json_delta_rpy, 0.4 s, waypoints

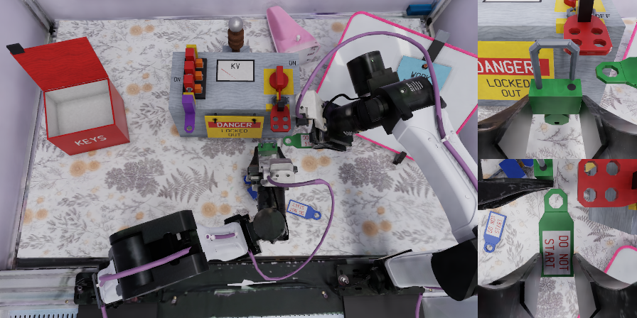R 293 -145 191, 5 62 -78, 100 -2 5, 33. L 281 -47 149, 100 -1 5, -1 -100 0, 42. Camera 22 27 893, 31 -1 -95, -3 -100 0

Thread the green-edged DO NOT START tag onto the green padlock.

{"right": {"position": {"x": -0.6, "y": -0.1, "z": -0.5}, "rotation": {"roll": 0.3, "pitch": 0.3, "yaw": 0.4}, "grip": 0.26}, "left": {"position": {"x": 9.3, "y": -6.0, "z": 3.4}, "rotation": {"roll": -0.3, "pitch": -0.3, "yaw": -0.7}, "grip": 0.34}}
